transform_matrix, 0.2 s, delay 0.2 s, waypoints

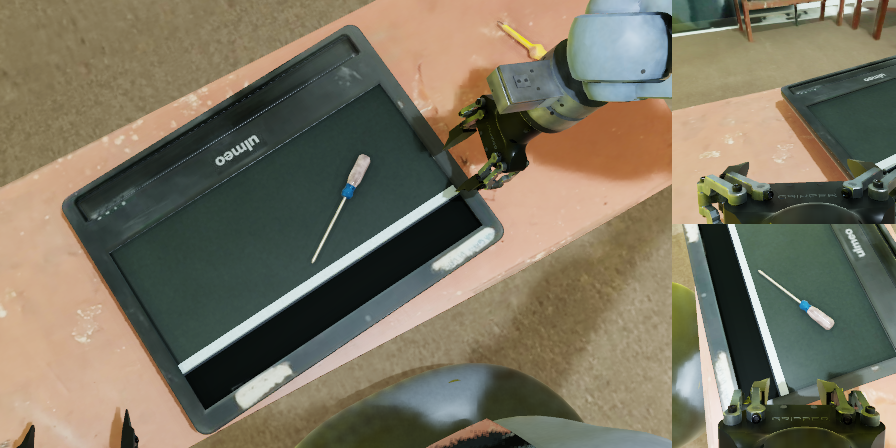R 377 -187 120, 6 40 -92, 98 -18 -1, 53. L 297 329 136, 78 -23 -59, -28 -96 1, 103. Camera 175 70 1095, 20 -10 -97, -43 -90 0
right matrix: 0.170 0.983 0.065 0.377 0.899 -0.182 0.398 -0.187 0.403 -0.009 -0.915 0.120; gripper: 0.053
left matrix: 0.566 -0.278 0.776 0.297 -0.159 -0.961 -0.227 0.329 0.809 0.005 -0.588 0.136; gripper: 0.103

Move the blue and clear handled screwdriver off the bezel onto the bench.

right matrix: -0.090 0.996 -0.023 0.400 0.957 0.093 0.276 -0.154 0.277 0.003 -0.961 0.115; gripper: 0.037
